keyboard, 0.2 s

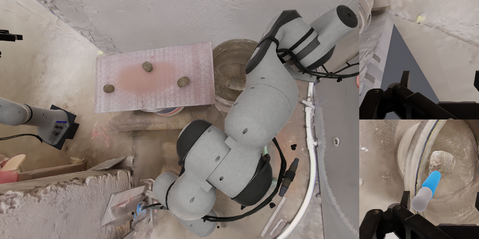R 215 830 339, -32 95 2, -94 -32 13, 89. L -914 652 532, 19 88 44, -92 1 39, 89. Camera 1168, -20 97 16, 98 20 0

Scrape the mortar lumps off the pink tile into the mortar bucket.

R> a10 r11 w1 x10
